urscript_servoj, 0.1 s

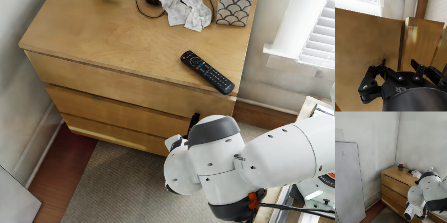R joints 49 89 -29 -104 -56 140 83, 439 -120 -245, 23 -91 -36, -8 35 -93, 88. Camera 207 504 963, 25 -44 -86, -87 -50 0
servoj([0.8560, 1.5451, -0.4975, -1.8155, -0.9751, 2.4494, 1.4531])
rq_move(0)

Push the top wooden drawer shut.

servoj([0.8635, 1.5693, -0.4623, -1.7686, -0.9537, 2.3967, 1.4480])
